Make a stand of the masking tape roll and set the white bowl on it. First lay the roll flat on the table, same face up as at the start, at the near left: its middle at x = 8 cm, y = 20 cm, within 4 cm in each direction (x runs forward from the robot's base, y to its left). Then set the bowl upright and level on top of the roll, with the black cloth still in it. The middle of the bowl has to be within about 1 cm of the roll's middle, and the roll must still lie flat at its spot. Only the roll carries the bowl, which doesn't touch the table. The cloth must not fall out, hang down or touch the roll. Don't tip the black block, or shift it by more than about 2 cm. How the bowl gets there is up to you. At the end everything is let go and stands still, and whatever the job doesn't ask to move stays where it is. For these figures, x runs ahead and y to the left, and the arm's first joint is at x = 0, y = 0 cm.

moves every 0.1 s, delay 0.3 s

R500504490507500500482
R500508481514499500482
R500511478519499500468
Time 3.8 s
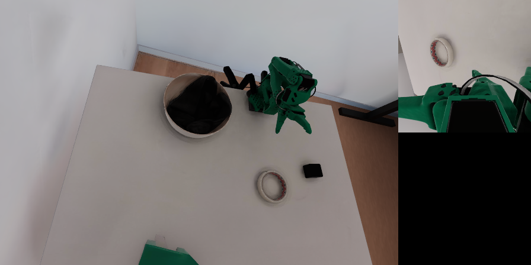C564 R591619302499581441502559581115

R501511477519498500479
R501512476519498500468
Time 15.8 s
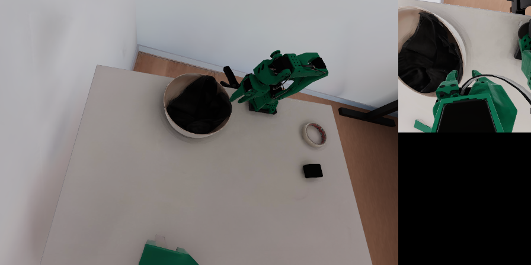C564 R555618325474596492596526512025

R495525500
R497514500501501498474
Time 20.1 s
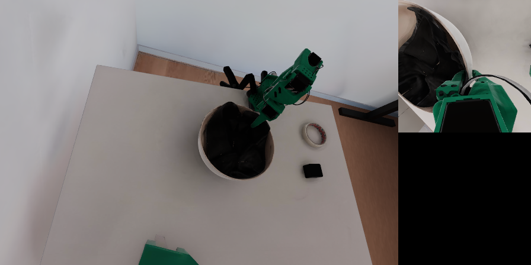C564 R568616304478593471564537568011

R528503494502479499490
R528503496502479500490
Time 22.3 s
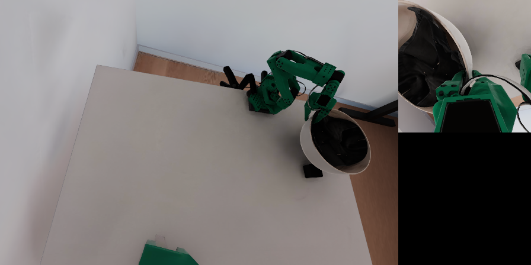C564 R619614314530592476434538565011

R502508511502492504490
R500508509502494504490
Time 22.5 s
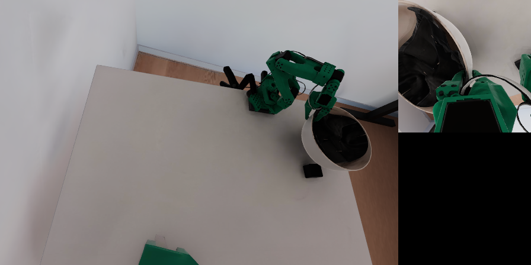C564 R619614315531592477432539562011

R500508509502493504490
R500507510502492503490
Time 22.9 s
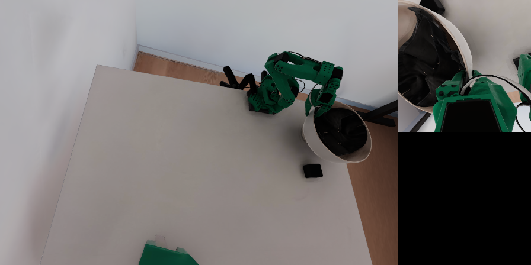C564 R621615319533592481424538553011

R500508510502493504490
R499507507501495504490
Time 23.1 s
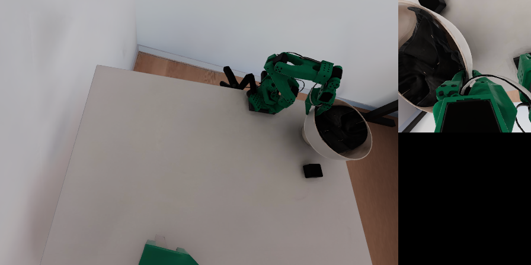C564 R622615321535592483422539548011

R498506503501497504490
R497507502501499504490
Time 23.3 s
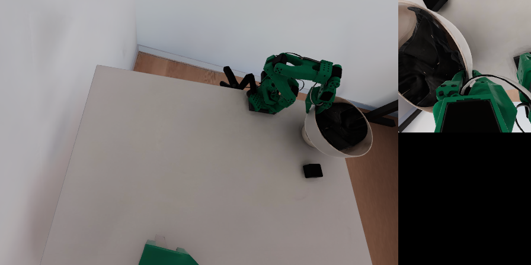C564 R623615322536592485419539545011

R497506502501499504490
R497506502501499504490
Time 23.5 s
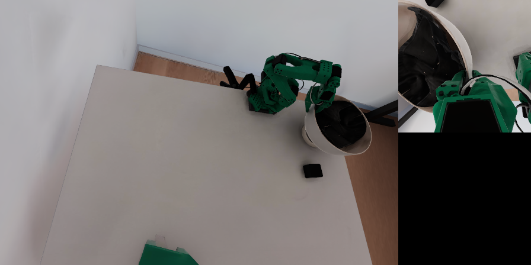C564 R623615323536592486418538543011

R497507502502500504490
R498505501501500503490
R499503501
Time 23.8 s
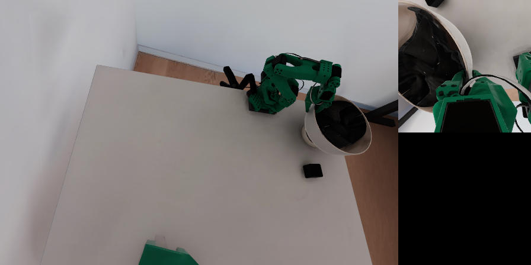C564 R623616323536592486418538543011

hold
hold
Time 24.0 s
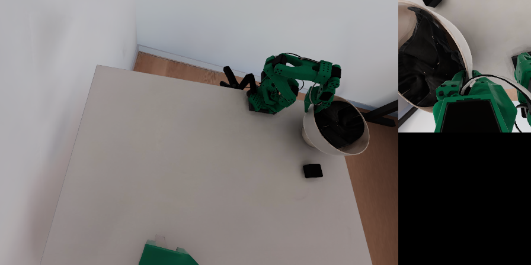C564 R622616323534593486417537543011

hold
hold
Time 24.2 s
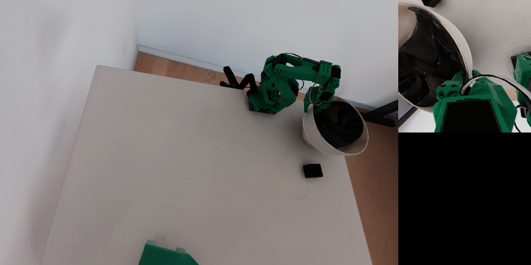C564 R622617323534593487417536543011

hold
R500507500
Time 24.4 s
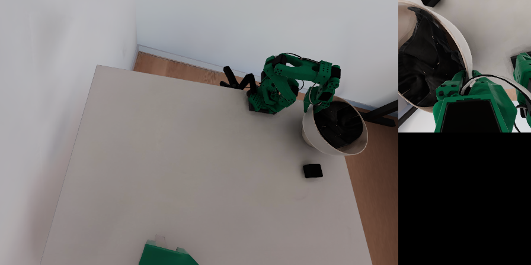C564 R622617324534593487417536543011

R501514500
R502515499
R503510499499500497490
R503506499499501496490
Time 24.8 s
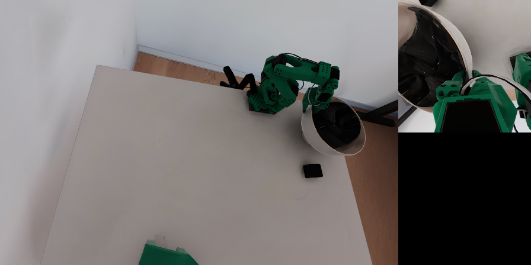C564 R622619324532594488416534543011

R502506499
R501506500
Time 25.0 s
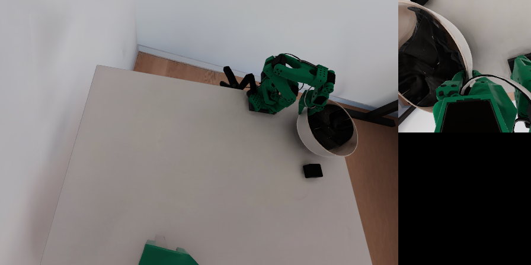C564 R622623324530595488416532543011

R501505500500500500490
R498504501501500503490
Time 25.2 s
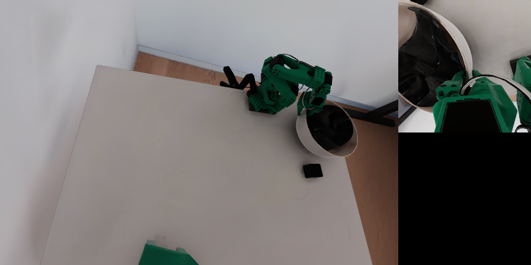C564 R622624324532594487416534543011

R495505503503500506490
R494506504503500507490
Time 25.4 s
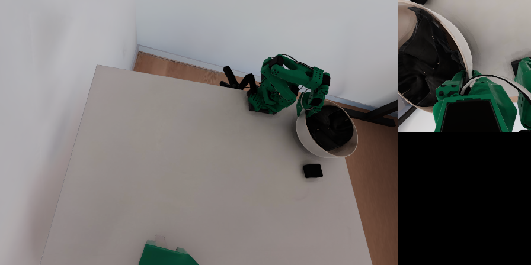C564 R622625324534593487417536543011

R495506503503500506490
R495505502502500505490
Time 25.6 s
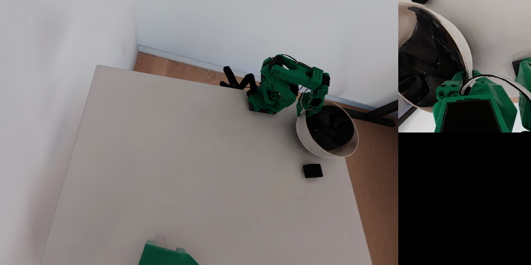C564 R622625324534593487417536543011

R495505502502500505490
R495505502502500505490
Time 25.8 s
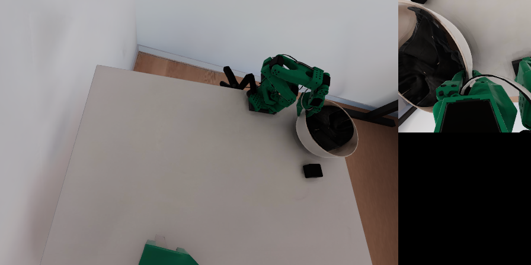C564 R622625324534593487417536543011

R495505502502500505490
R495505502502500505490
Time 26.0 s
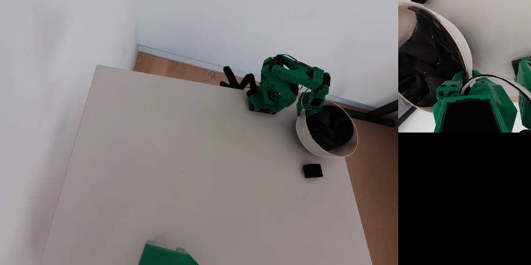C564 R622625324533593487417536543011

R496505502502500504490
R497504501502500503490
R497503501501500503490
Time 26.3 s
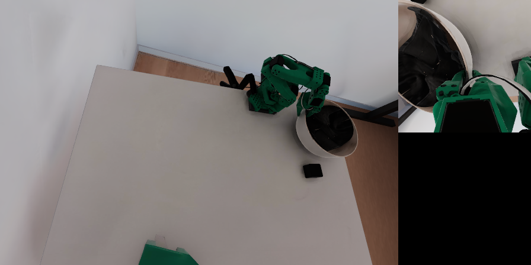C564 R622625324533593487417535543011

R497503501
R499503501
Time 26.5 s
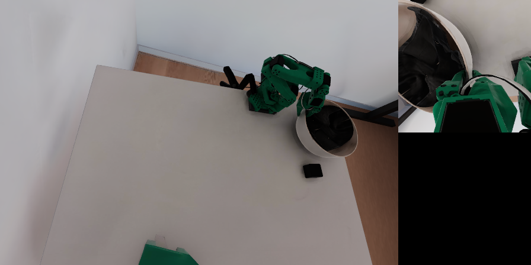C564 R622625324533594487417535543011

hold
R498502501
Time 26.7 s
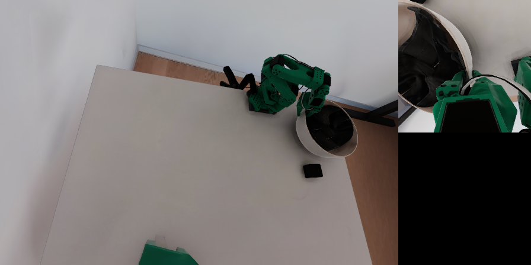C564 R622625324533594488417535543011

R499501501
hold
R499501500500500501514
R499501500500500500512
R500500500500500500509
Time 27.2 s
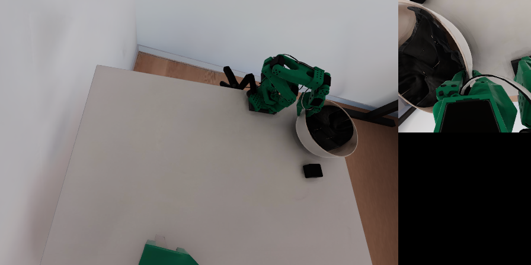C564 R622625324533594488417535543011

hold
hold
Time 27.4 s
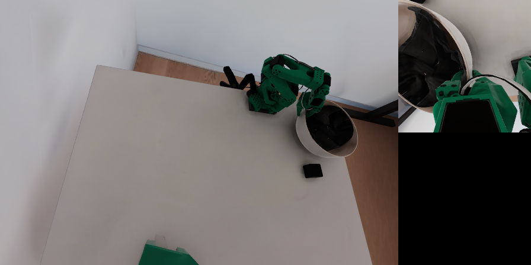C564 R622625324532594488417534543016

hold
hold
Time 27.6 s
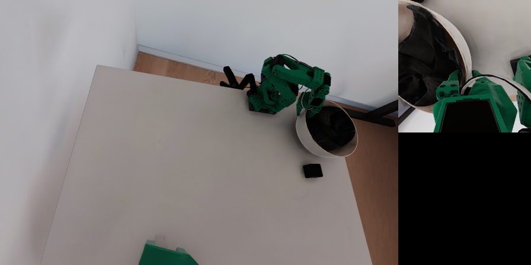C564 R622625324532594488416534543021

R497490501
R493481503
R492471505499499498500
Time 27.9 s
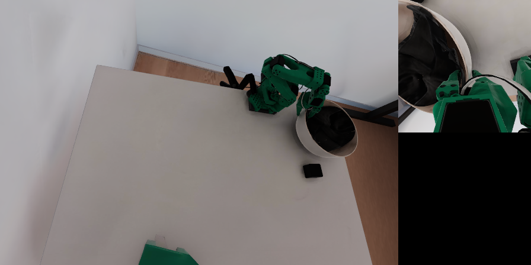C564 R622625324532594488416534543021

R491466505499498498500
R495467503499498497500
